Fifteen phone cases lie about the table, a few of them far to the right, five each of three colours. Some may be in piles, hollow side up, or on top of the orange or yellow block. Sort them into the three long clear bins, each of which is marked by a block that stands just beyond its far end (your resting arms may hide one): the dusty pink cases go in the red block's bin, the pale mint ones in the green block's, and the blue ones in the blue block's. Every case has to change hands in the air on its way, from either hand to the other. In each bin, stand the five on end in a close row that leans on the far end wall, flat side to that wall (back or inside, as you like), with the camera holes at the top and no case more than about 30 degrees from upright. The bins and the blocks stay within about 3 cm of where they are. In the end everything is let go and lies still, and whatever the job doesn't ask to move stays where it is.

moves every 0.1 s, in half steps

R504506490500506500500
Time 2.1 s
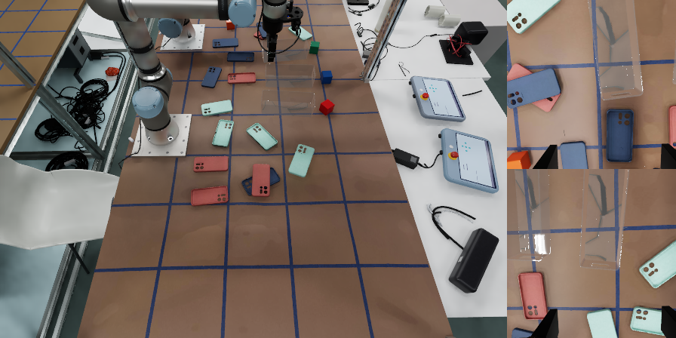C560 R520668478497600508500508400089 L515672591500600503498503400088

R510512480500514500500
R522530452498534500500
R536544428498552500500
R549564396496576500500
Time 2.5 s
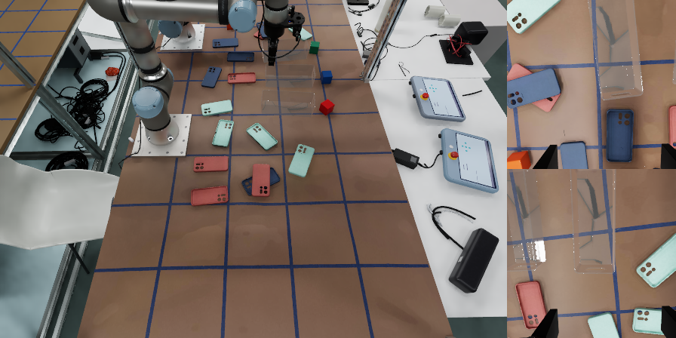C560 R522671474498600508488508401089 L515672591500600503498503400088

R561580370496594500500
R569590352494608500500
R573598340494614500500
R575600334494618502500
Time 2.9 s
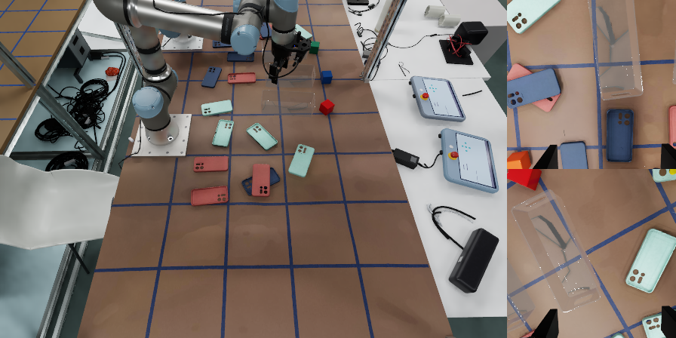C560 R530682457501600506449506414089 L515672591500600503498503400088

R575602332494620502500
R577604330496622502500
R577604330496622502500
R577604330496622504500
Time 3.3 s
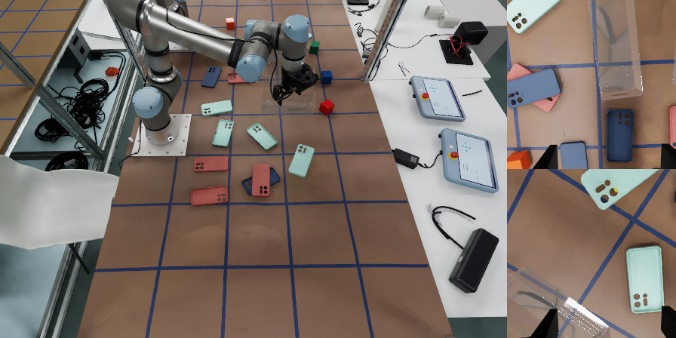C560 R539694437502600503413504450089 L515672591500600503498503400088

R577604330496622504500
R575600332496620504500
R575598336498616504500
R567588352498604504500
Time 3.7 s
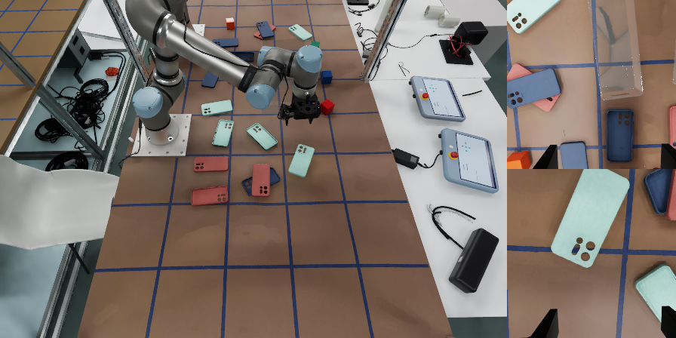C560 R548706417501600501400501498089 L515672591500600503498503400088

R559578370498592504500
R545560400498572502500
R534544424498554502500
R522528450500534500500
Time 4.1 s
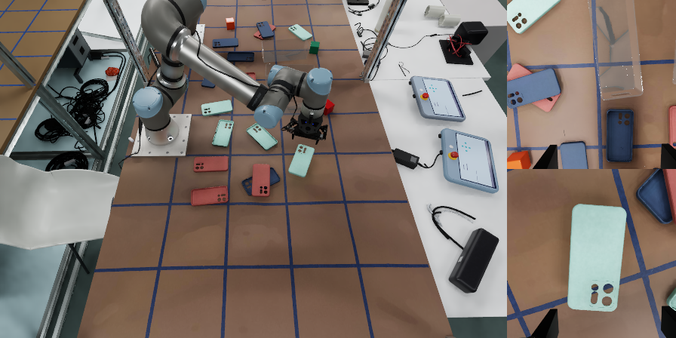C560 R554714405500600500404500528089 L515672591500600503498503400088

R514516470500520500500
R508508484500510500500
R504504492
R504502496
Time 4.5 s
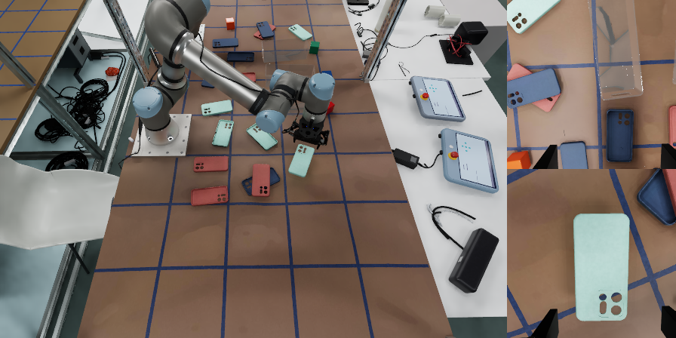C560 R555716402500600500407500536089 L515672591500600503498503400088

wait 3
R498510492
R496520486
R490548470500502500500
R482576456
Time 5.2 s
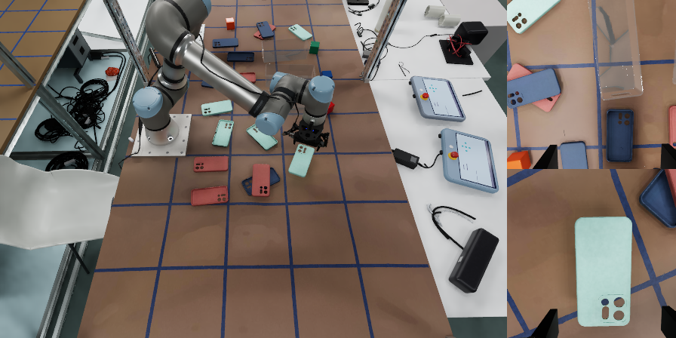C560 R555718400500600500407500536089 L515672591500600503498503400088

R482594454500504500500
R482604456
R486600468
R488590478
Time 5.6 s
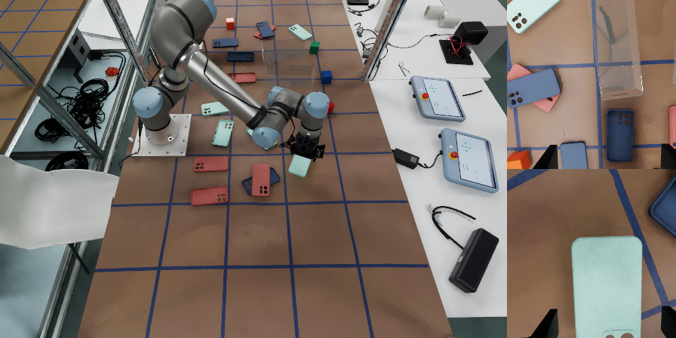C560 R553729394500600500407500538089 L515672591500600503498503400088

R492572488
R494554494
R496536498500500500462
R498520500500500500462
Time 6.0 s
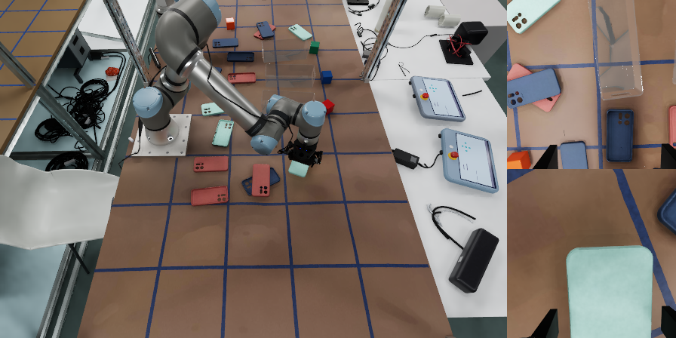C560 R553737393500600500408500538089 L515672591500600503498503400088

R498512500500500500462
R498506500
R498490500500500500475
R498476500500500500478
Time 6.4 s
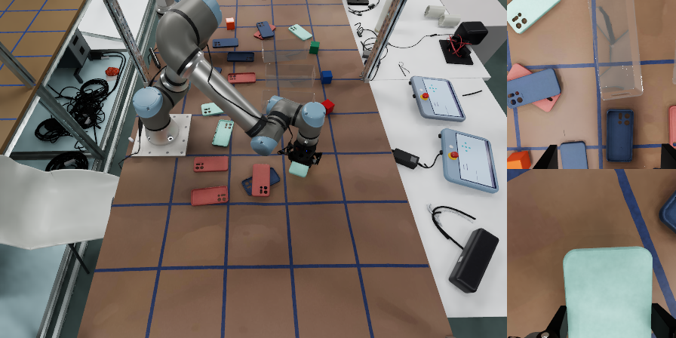C560 R553737393500600500408500538073 L515672591500600503498503400088

R496434508500498500478
R496396514502498500478
R488372554504494498490
R479360596508490498490
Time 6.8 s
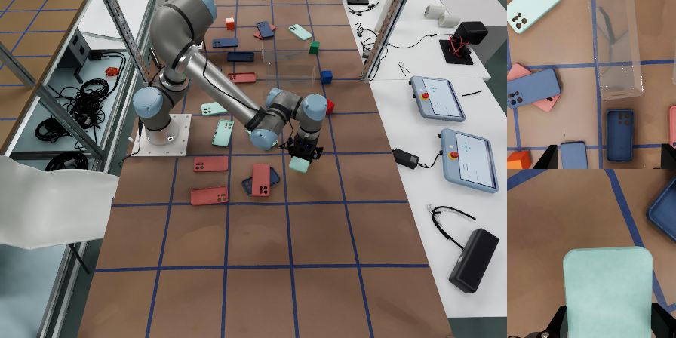C560 R552730394500600500407500538073 L515672591500600503498503400088

R467382644510486496490 L500500496500494502500
R457406680512484496490 L500500492500490504500
R449432704514482496490 L502500478498474510500
R445448716516482496490 L504498466498462514500
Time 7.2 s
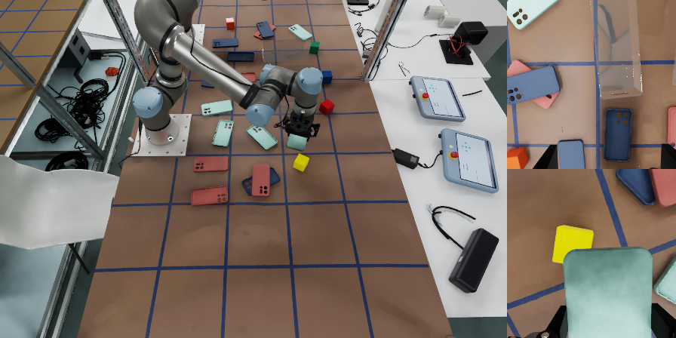C560 R548715415502600505405500531073 L515672590498600503503503400088

R443456722516480496490 L506498446494440522500
R443460726518480496490 L508496432492422528500
R441462726518480496490 L510496418488408534500
R441462726518480496490 L510494410484398536500
